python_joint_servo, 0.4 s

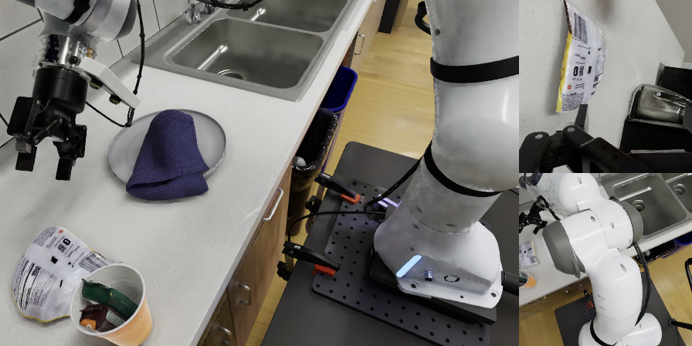R joints -14 33 20 -99 46 107 -41, 582 236 229, -27 79 -55, -20 51 84, 88. Camera 129 420 625, 28 -61 -74, -91 -41 0
arm.servo_j([-0.244, 0.577, 0.358, -1.736, 0.810, 1.859, -0.712])
arm.gripper.move(0.088)

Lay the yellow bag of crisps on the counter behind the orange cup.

arm.servo_j([-0.258, 0.553, 0.364, -1.765, 0.790, 1.860, -0.697])
